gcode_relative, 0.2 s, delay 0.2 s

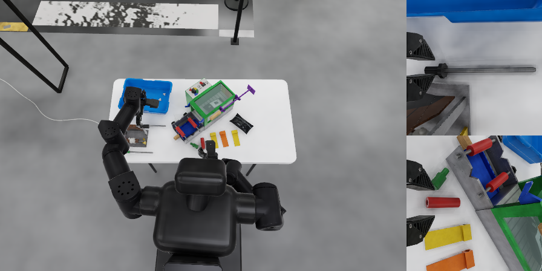R 341 -10 68, 61 22 -76, 20 -97 -12, 41. L 509 425 52, -19 24 -95, -98 -6 18, 22. Camera -40 -22 1294, 36 2 -93, 6 -100 0

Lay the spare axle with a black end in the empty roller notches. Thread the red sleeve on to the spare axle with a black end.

T1 G91 G1 X0.0 Y0.0 Z0.0 A0.0 B0.0 C0.0 S40.1
T2 G91 G1 X-0.4 Y-0.7 Z-0.7 A0.0 B0.0 C0.0 S24.1
